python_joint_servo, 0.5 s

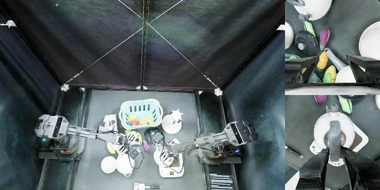R joints 13 -6 19 -6 73 61, -62 -144 164, 9 7 -99, 70 -71 2, 20. L joints -3 1 25 4 36 38, -9 39 111, 0 -45 -89, -71 63 -32, 58. Camera -217 14 1241, 44 -1 -90, 2 -100 3
right.servo_j([0.227, -0.107, 0.336, -0.113, 1.281, 1.069])
right.gripper.move(0.020)
left.servo_j([-0.058, 0.021, 0.428, 0.068, 0.629, 0.671])
left.gripper.move(0.058)

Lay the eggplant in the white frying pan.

right.servo_j([0.517, -0.289, 0.319, -0.098, 1.438, 0.849])
right.gripper.move(0.014)
left.servo_j([0.002, 0.385, -0.152, -0.057, 1.165, 1.113])
left.gripper.move(0.057)
